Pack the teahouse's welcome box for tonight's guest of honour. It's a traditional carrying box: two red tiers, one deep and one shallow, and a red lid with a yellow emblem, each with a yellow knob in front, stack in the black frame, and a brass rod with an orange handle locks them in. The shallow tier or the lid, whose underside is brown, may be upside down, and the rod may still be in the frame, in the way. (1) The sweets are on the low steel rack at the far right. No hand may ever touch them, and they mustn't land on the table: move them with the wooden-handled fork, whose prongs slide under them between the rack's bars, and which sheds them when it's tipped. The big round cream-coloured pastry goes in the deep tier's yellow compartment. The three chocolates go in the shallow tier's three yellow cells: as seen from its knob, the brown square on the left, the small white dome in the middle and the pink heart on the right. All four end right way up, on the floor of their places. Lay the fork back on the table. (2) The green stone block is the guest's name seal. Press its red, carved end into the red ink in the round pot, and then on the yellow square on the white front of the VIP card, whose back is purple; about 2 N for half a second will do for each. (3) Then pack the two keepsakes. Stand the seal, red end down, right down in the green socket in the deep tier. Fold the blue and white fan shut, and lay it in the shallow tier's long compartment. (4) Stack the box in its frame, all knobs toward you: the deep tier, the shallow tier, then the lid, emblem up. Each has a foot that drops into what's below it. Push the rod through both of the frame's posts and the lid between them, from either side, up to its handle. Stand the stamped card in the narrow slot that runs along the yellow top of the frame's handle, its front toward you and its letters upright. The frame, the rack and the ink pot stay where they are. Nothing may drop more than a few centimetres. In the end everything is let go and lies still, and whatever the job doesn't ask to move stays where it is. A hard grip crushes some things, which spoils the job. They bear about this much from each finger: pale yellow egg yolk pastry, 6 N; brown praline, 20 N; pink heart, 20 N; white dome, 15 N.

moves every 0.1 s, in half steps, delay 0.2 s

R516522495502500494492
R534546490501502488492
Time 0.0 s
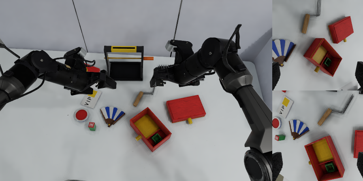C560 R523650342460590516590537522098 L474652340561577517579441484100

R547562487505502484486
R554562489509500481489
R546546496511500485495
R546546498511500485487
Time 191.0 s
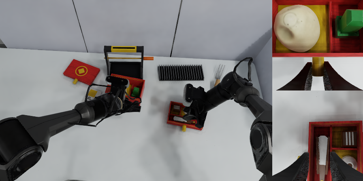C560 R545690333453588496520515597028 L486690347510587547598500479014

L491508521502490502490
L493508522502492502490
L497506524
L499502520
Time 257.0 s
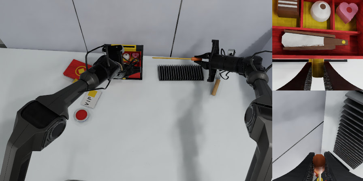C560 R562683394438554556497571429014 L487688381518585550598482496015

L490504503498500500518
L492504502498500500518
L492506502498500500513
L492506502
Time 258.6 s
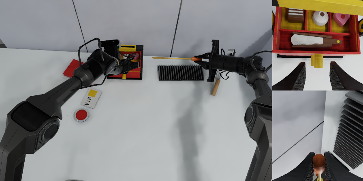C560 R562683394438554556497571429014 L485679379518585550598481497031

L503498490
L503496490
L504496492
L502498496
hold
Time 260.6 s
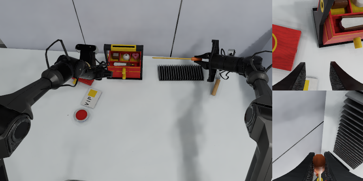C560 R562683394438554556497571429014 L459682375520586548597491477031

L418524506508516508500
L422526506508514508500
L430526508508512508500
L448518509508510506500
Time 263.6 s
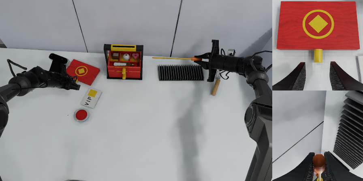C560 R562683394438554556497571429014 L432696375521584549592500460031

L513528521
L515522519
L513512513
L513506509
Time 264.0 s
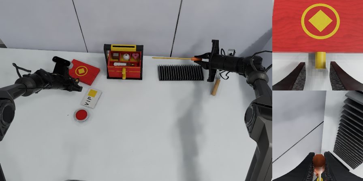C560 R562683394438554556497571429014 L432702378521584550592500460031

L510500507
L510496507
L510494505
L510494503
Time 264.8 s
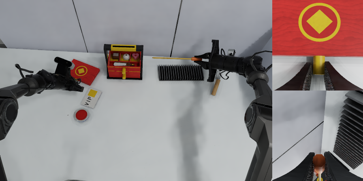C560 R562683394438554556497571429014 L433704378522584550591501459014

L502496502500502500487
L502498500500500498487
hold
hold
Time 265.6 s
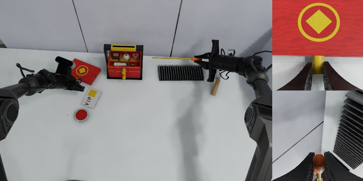C560 R562683394438554556497571429014 L434703378522584549591500459014

L515408481502496500490
L522404471
L536404460500494500490
L546408454500492500490
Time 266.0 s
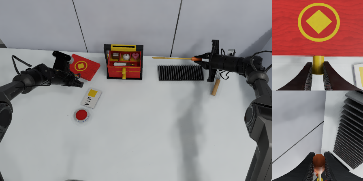C560 R562683394438554556497571429014 L437687376522584550591501460014

L562416453500488500490
L574424454500488500490
L576444462500486498490
L576458468502486498490
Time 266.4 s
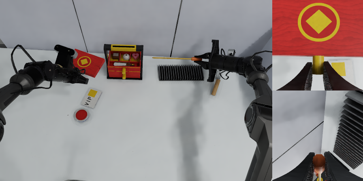C560 R562683394438554556497571429014 L446675369519584551593501463014

L563468479502488498490
L565476485504488498490
L571484486504488500490
L569490488504488498490
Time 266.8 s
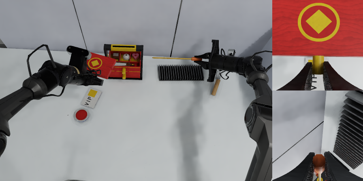C560 R562683394438554556497571429014 L458671364516585550595500469014

L571502488502488500490
L571514484502486500490
L563518487502488500490
L559520485502488498490
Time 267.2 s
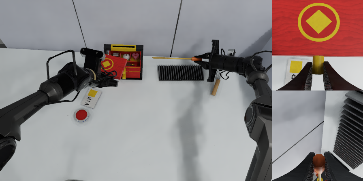C560 R562683394438554556497571429014 L472671360512584552597500476014

L551520487502490498490
L540514492502492500490
L530512492502494500490
L522510495
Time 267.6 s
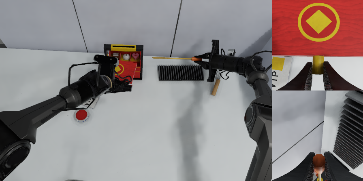C560 R562683394438554556497571429014 L480675358510584553598500481014

L512510507
L507508518502498500490
L501504520
L499504520
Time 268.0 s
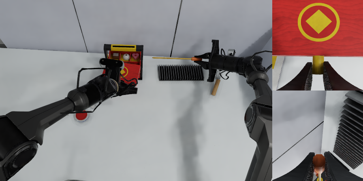C560 R562683394438554556497571429014 L483677358509584553598500482014

L497504522
L497504522
L497504520
L497502516
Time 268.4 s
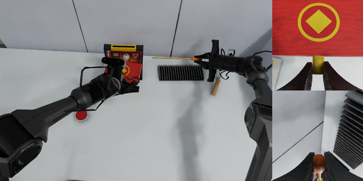C560 R562683394438554556497571429014 L484678360510584554599500483014

L497502516
L497502512
L497500510
L496500506
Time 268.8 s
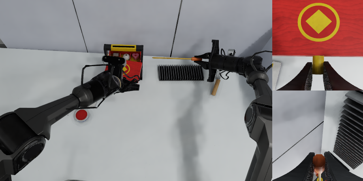C560 R562683394438554556497571429014 L484678362509584554599500483014

L496498506
L496500506
L496500506
L496500504
hold
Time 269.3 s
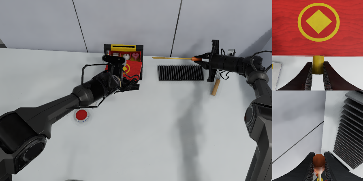C560 R562683394438554556497571429014 L484678362509584554599500483014

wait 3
L502502508502498500490
L503504516502496500490
L503502522
L503500526
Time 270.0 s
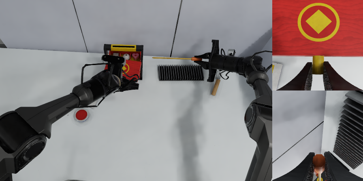C560 R562683394438554556497571429014 L484679364509584554599500483014

L501498522
L499500516
L498500506
hold
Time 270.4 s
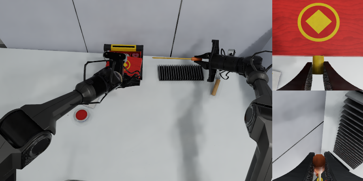C560 R562683394438554556497571429014 L485678367509583555599500484014

hold
hold
L492500498
L484500499
L482500499
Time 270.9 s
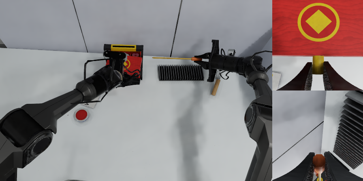C560 R562683394438554556497571429014 L484679368508583555599500485014

L482500499
L492494498
L494492500
L494492500
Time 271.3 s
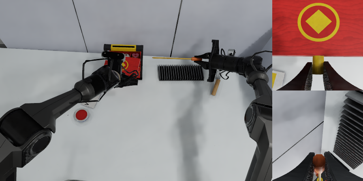C560 R562683394438554556497571429014 L483680368508584554599501484014

L494494502
L497494510
L497492516
L505492520500496500490
L509494518500494500490
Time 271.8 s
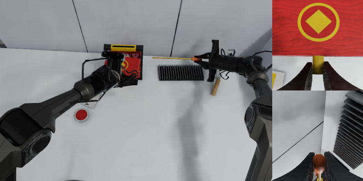C560 R562683394438554556497571429014 L483679369508584554599500484014

L509498510
L508502506500492500490
L510502505500490500490
L510500503498490500490
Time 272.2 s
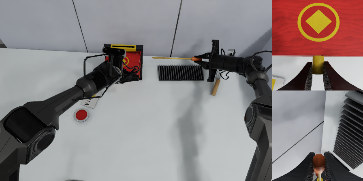C560 R562683394438554556497571429014 L484679372507583555599501487014

L512500501498490500490
L512498503500488500490
L512498501500488500490
L510498501500490500490
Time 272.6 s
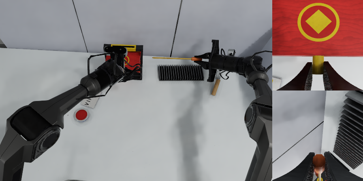C560 R562683394438554556497571429014 L485679373503584554600500493014

L508498500
L506498498
L504498496
L504498498
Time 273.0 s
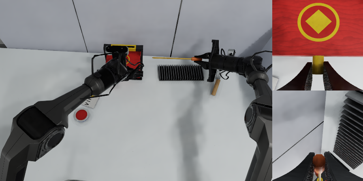C560 R562683394438554556497571429014 L486679373502584554600500497014

L504498498
L504500498
hold
hold
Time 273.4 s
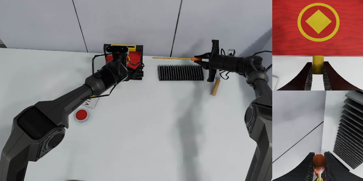C560 R562683394438554556497571429014 L486679373501584554600500497014

hold
hold
L496500508
L495500518
L493502526
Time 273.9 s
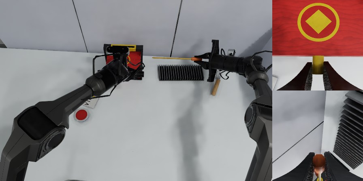C560 R562683394438554556497571429014 L487679373501584555600500497014

L494502530
L496502530
L496504530
L495504528
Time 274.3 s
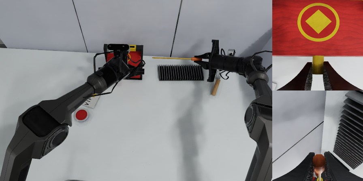C560 R562683394438554556497571429014 L487679378501583555600500497014

L493504524
L493502518
L495500512
L498506506502502502490
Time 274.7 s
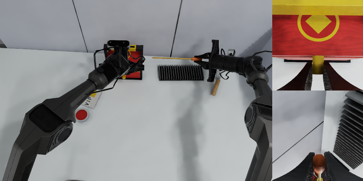C560 R562683394438554556497571429014 L487679382501584555600501497014

L500510502506502504490
L498514502506502504490
L498516502506500502490
L498512502
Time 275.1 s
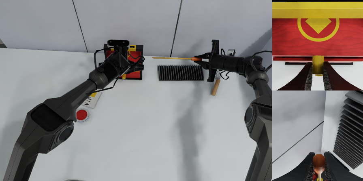C560 R562683394438554556497571429014 L486681382500583556600503496014

L496510502
L496508500
L498506498
L500506492
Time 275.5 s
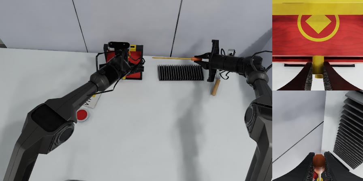C560 R562683394438554556497571429014 L486682383500581558600503497014

L503506488
L505506486
L507506484
L507506482
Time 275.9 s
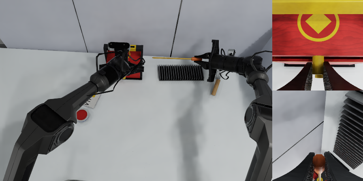C560 R562683394438554556497571429014 L487682382499581558600503498014

L505506484
L501506490496504500490
L498508494494504500490
L498506496494504498490
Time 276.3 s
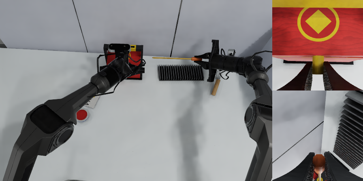C560 R562683394438554556497571429014 L487682381499581558600502498014

L496506496494502498490
L494506498494502498490
L494506500494502498490
L492504502494502498490
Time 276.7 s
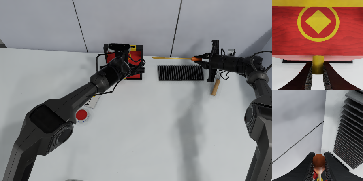C560 R562683394438554556497571429014 L487682381501582557600501497014

L492504502
L492504502496500500519
L494504502498500500519
L494506502498500500514
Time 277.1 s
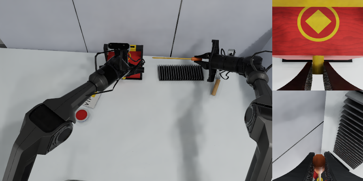C560 R562683394438554556497571429014 L487682381502583556600501496018

L494508500
L494508500
L496508500
L496506500
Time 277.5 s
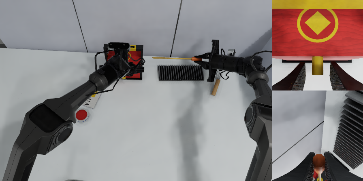C560 R562683394438554556497571429014 L487682381502583556600501496032

L500488492
L505470484
L503456478
L503444476
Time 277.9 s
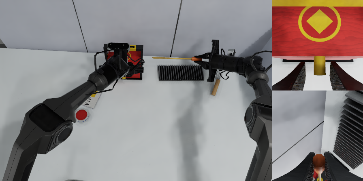C560 R562683394438554556497571429014 L486682380501584554600501497032

L505450478
L507464480
L505480484
L505490488
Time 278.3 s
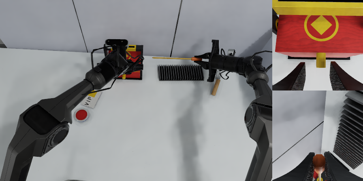C560 R562683394438554556497571429014 L486675379501583555600500497032

L503492490
L503492490
L506492492
L506492492
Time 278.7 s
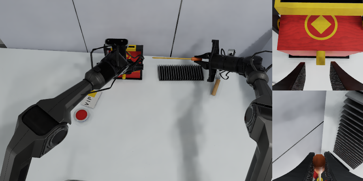C560 R562683394438554556497571429014 L486674378501584555600501497032

L506492494
L504494496
hold
hold
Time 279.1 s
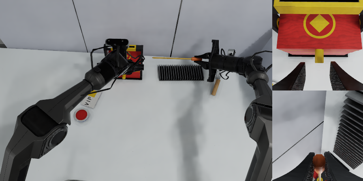C560 R562683394438554556497571429014 L487673377501584555600501497032

hold
R494500498490500499490 L504492502501502490500
R490500497482500499490 L510482503503504480500
R484500495476500499490 L521470509506504470500
R476506493474500501490 L525460515508504464500
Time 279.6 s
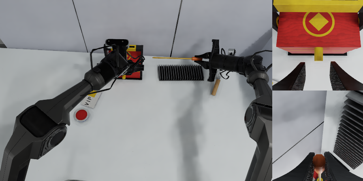C560 R562682395439557555497568426014 L488672375507584554600495495032

R470512494478498501490 L525460517508504462500
R472512493482498501490 L523464515508504466500
R476512495488498501490 L519468513508502470500
R482510495492500500490 L513476511507502480500
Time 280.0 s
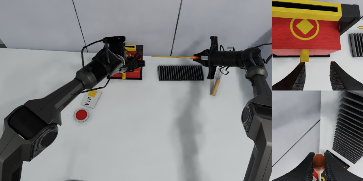C560 R559682394439562549497560420014 L492667376522580556597478493032

R484508497494500500490 L511480511505500484500
R484508497 L509480512505500484500
R482506499 L509480512505500482500
R482504499 L507480512507500484500
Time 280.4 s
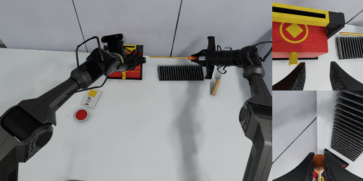C560 R557682394438563547497558419014 L495665376531576557594468492032

R484504499 L507480512507500486500
R484504499 L507480512507500488500
R488504499 L503484512505500490500
R492504498 L499488512504500494500
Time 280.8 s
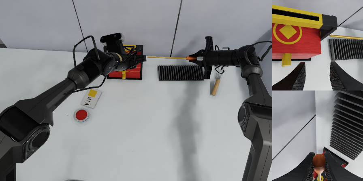C560 R556682394438563546497557418014 L496663377536574558592462491032

R494502500 L497492512
R496502500 L497492512
R496502500 L497492512
R496502500 L497492512
